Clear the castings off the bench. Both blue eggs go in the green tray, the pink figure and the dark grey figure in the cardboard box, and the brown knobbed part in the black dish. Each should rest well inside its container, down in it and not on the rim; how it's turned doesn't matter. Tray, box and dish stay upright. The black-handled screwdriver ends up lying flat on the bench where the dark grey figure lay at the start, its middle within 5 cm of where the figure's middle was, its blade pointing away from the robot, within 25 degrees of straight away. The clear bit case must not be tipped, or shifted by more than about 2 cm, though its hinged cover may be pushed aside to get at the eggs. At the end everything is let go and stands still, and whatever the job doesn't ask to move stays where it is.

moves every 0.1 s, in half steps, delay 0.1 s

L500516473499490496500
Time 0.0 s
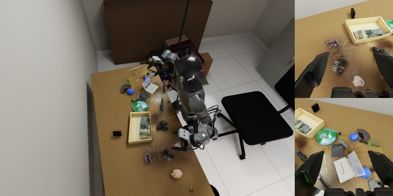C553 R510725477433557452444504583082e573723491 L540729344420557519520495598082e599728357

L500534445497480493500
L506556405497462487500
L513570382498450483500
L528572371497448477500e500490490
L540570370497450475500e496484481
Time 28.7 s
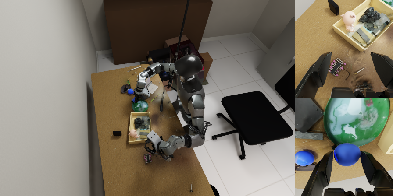C553 R485761436479597493497492400047e522710475 L508741346449572547567499574072e572717341

R500534469502490500490
R497524485
R498518489
R498506491
R498500489
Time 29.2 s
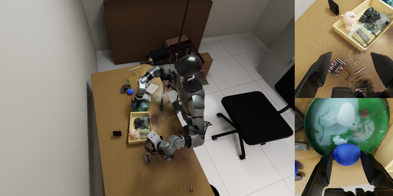C553 R486769432480598493503494400047e521714470 L508741346449572547567499574072e572717341

R498496489
R498496489
R500496490
R500496490
R500496490
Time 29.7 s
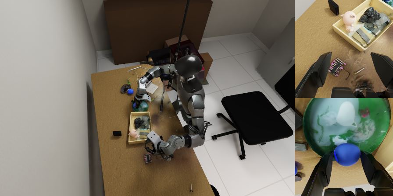C553 R485769431480598493503494400047e521714470 L508741346449572547567499574072e572717341

R500496492
R499496494
R498496498
hold
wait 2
R500498500498500502514
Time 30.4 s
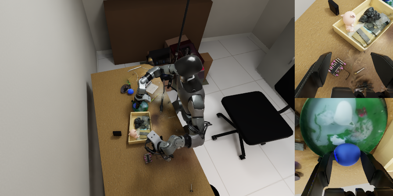C553 R485769431480598493504493400047e520713469 L508741346449572547567499574072e572717341

R500498500498500500514
R502480502500502500512
R503460507
R498436530500514502500
R487424552501526504500
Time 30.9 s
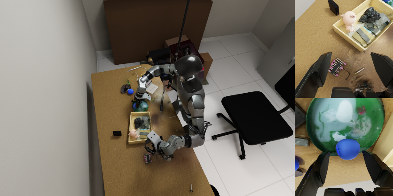C553 R485764432479597494502494400060e521712471 L508741346449572547567499574072e572717341

R472448584502542511506
R461476604503550515506
R457478614506556518508
R451460614510556521505
R463474588509544516500
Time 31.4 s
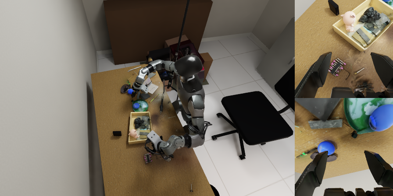C553 R478755452470595507470497405068e524708481 L508741346449572547567499574072e572717341

R470498571508534510500e506484511
R483510541505520505500e501490504
R492508527503510503500
R502506511
R502502511
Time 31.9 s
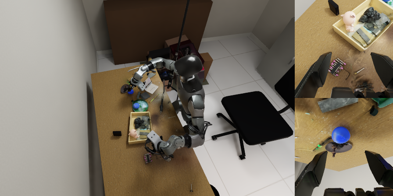C553 R473753462466593516454498411069e525705483 L508741346449572547567499574072e572717341

R501502506
R500502508
R501502506
R501502504
hold
hold
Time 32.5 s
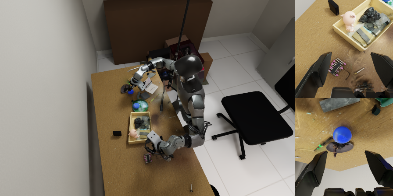C553 R473754463466593516453498412069e526705483 L508741346449572547567499574072e572717341

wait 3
R492530509502514500500
R486560517502528502500
R485574521503530503500
R488572518503524503500
R494554511503512503500
R496540509503504503500
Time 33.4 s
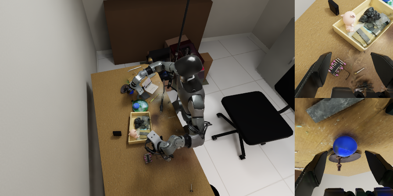C553 R471766465469592522439498420069e525711479 L508741346449572547567499574072e572717341

R497520505
R498510500
hold
R501502496
R501502496
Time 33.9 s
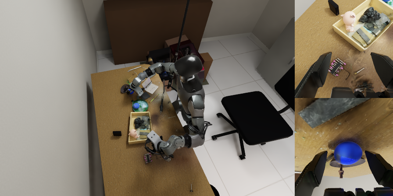C553 R471770467468592523438498421069e525713478 L508741346449572547567499574072e572717341

R501502496
R501500496
R501500496
R501500496
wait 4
R500500500500500500460
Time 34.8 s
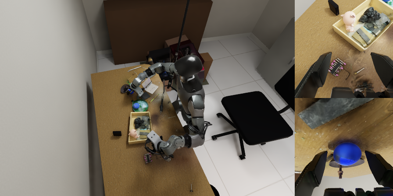C553 R471770466468592523439498421069e525713478 L508741346449572547567499574072e572717341

R500500500500500500460
R500500500500500500460
R500500500500500500460
R506478493500502500460
R511458488500500500460
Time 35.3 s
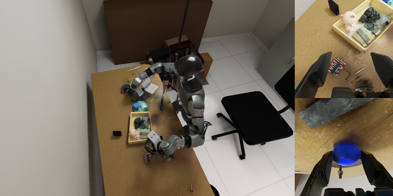C553 R471770466468592523439499421049e525713479 L508741346449572547567499574072e572717341

R534444458496484499490
R551442433493466496490
R571448409491446496490
R576454396490434498490
R581472389489428502490
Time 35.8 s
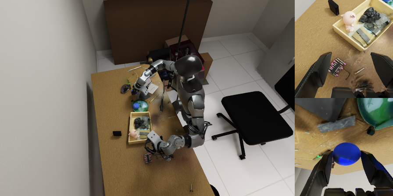C553 R481760456465592515458499409049e527710483 L508741346449572547567499574072e572717341

R583486389489430506490
R563522417490446506490
R543552444493458505490e506520493
R518556475497478503490e504518493
R508546491502490502490
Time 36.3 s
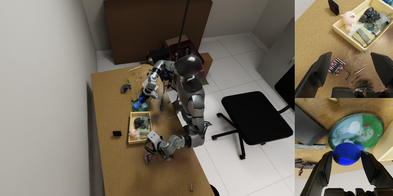C553 R495763437461592493500492400049e530712484 L508741346449572547567499574072e572717341

R500532498
R500526502
R497516503
R498508502
hold
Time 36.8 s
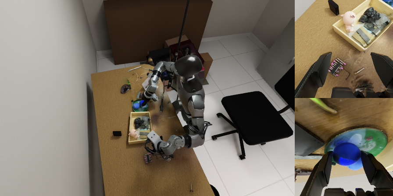C553 R496769437461592492503493400049e530715483 L508741346449572547567499574072e572717341

hold
hold
R500500500498502500514
R500500500498502500514
R505478507500500500512
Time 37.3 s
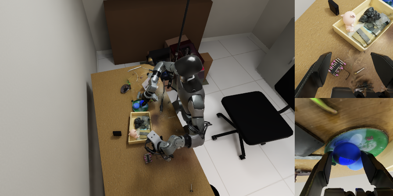C553 R496769437461592492502492400055e530714484 L508741346449572547567499574072e572717341

R509458514
R521440543500504492500
R528432569501508486500
R531444605503514478500
R536460610502514472500
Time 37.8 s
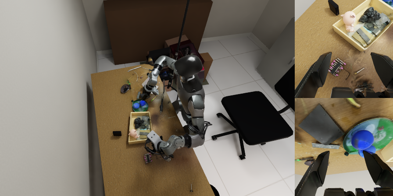C553 R497759449463593498497496400061e534705490 L508741346449572547567499574072e572717341

R531476623501518467493
R527484629499518465493
R526492635499518469490
R526496637498516473493
R526494645502518480491
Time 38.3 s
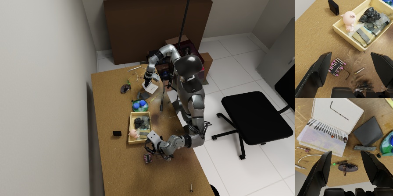C553 R503754477484599502485500401051e543687496 L508741346449572547567499574072e572717341

R526494653510520484494
R531490660517528485491
R533488659521532486493
R538488654523532489495
R540488646521530488500
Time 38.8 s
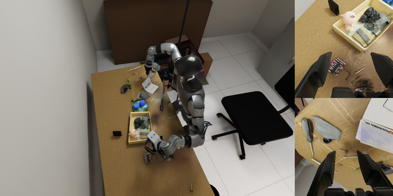C553 R507753507495599510469508405038e544685496 L508741346449572547567499574072e572717341

R538502619519522490500
R535518592514518491500
R532514560512512492500
R518502539509508496500
R512494521507504497500
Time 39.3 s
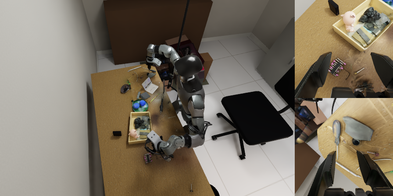C553 R512756524501598518460516410037e541691496 L508741346449572547567499574072e572717341

R511496517505504497500
R513496515505504497500
R513496515505504497500
R510496510
R505498505
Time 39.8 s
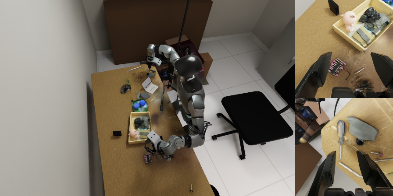C553 R513755526502598520459519411037e541691496 L508741346449572547567499574072e572717341

R503498503
hold
hold
hold
R502528517
R507554534500502500500
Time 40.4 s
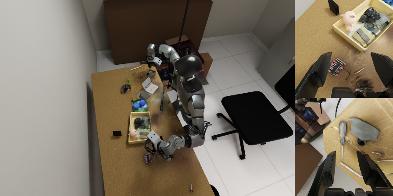C553 R513756526502598519458518411037e541692496 L508741346449572547567499574072e572717341

R510572537
R515568534506502499500
R512552521
R508538512
R506516510
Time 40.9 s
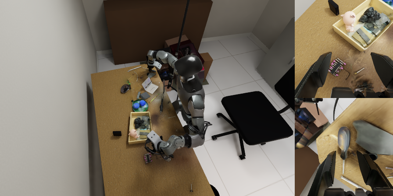C553 R514770530501598518456517412037e536702493 L508741346449572547567499574072e572717341

R505508507
R503502505
R505500505
hold
hold
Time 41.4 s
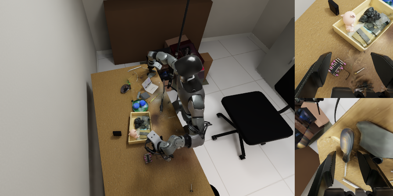C553 R515771531502598520456518412037e536704492 L508741346449572547567499574072e572717341

hold
hold
hold
R498500500500500500463
R498500500500500500463
R500500502500500500477
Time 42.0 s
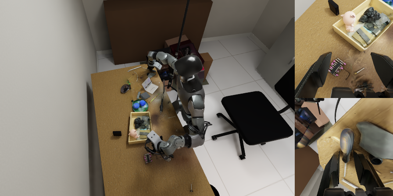C553 R515771531501598519457518412019e536704492 L508741346449572547567499574072e572717341

R503500503500500498487
R503500503500500498487
R504500501500500498487
R501476496
R496454491
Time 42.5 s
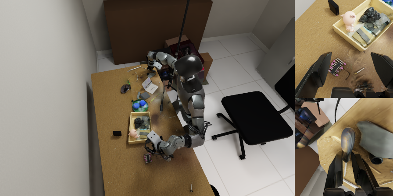C553 R515771531502598520457519412014e536703492 L508741346449572547567499574072e572717341

R481426457
R465414425491496502490
R459430387484488501490
R457456360478482497490
R457474348474478496490e493476494
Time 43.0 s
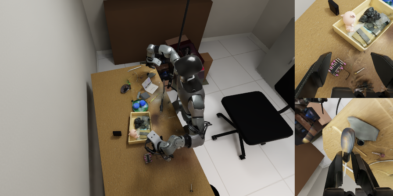C553 R512755522504598522460521411014e540691495 L508741346449572547567499574072e572717341

R456478341470474496490e484490490
R469486342467474491490
R479496342464472486490
R471492340464474488490
R471492340466476487490
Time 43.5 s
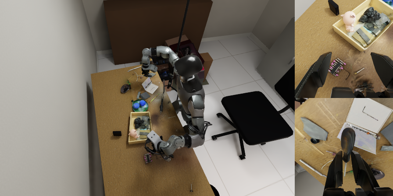C553 R503752491507600504478505403014e535691492 L508741346449572547567499574072e572717341

R473492339471482483490
R477494342475490482490
R485492343483498484490
R491492345489504485490
R501490343496508489490
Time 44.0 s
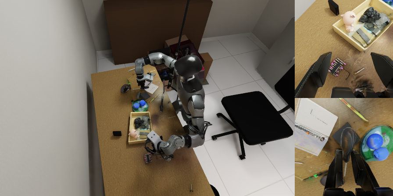C553 R498751458519598492489494401014e523695481 L508741346449572547567499574072e572717341

R508488340500510492490
R523484347506510499490
R534484350507506504490
R553482358510502510490
R566482365512498513490
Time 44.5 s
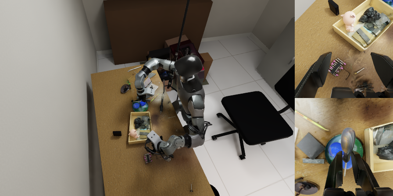C553 R502751427521598497485501401014e515695466 L508741346449572547567499574072e572717341

R581482380510492519490e486468405
R593484391510488521490e497462393
R605494404510486521490
R616506406509486516490
R609528413507486516490
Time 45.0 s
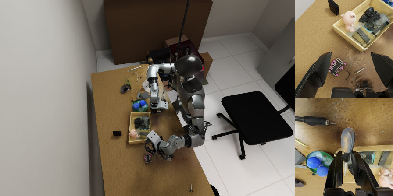C553 R521750403507599509494510401014e514692444 L508741346449572547567499574072e572717341

R602548418505486515490
R564564438501494513490e559528408
R539570453498496510490e553532436
R514558474
R514546483
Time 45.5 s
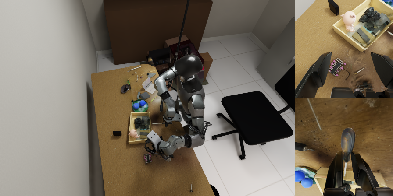C553 R538763390496599514502515401014e524697423 L508741346449572547567499574072e572717341

R506528489
R508522490
R508510490
R509502488496496499490
R510496490496496499490
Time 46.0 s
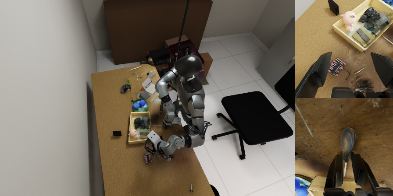C553 R538770390496599515500515401014e527702421 L508741346449572547567499574072e572717341

R512496490496496499490
R512496490497496497490
R510496490
R510496490
R508496491
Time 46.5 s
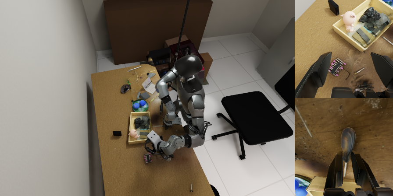C553 R539770389496599515501515401014e527702421 L508741346449572547567499574072e572717341

R503496495
hold
hold
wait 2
R500500502500500500515
R500500502500500500515
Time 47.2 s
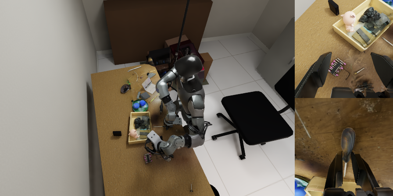C553 R540769388497599514502514401015e527701421 L508741346449572547567499574072e572717341

R498474502500500500512
R492448500
R496408501495504497500
R504382499490510492500
R513384497488510489500
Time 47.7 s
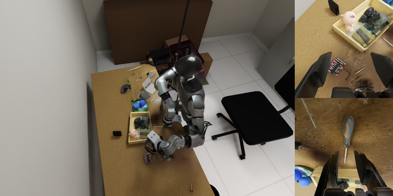C553 R536758388495599511500511401027e524695422 L508741346449572547567499574072e572717341

R526402493488508489500
R521446496494504490500
R513476499497502495500e502476502
R506494501e502486498
hold
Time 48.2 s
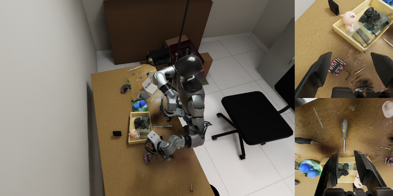C553 R539743386499600505496505400027e522686425 L508741346449572547567499574072e572717341

R501502504
R499502504
hold
hold
hold
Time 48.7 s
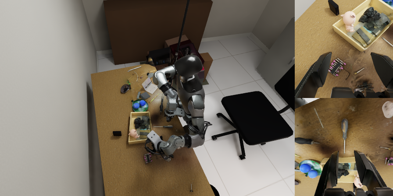C553 R539743387500600505496505400027e522685425 L508741346449572547567499574072e572717341

hold
hold
hold
hold
hold
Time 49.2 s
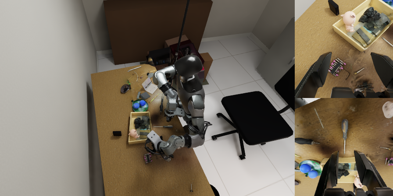C553 R539743387500600505496505400027e522685425 L508741346449572547567499574072e572717341

hold
hold
hold
hold
hold
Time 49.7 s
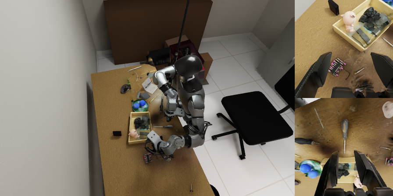C553 R539743387500600505496505400027e522685425 L508741346449572547567499574072e572717341

hold
hold
hold
hold
hold
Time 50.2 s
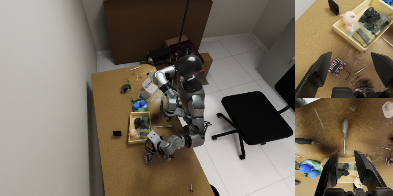C553 R539743387500600505496505400027e522685425 L508741346449572547567499574072e572717341

done
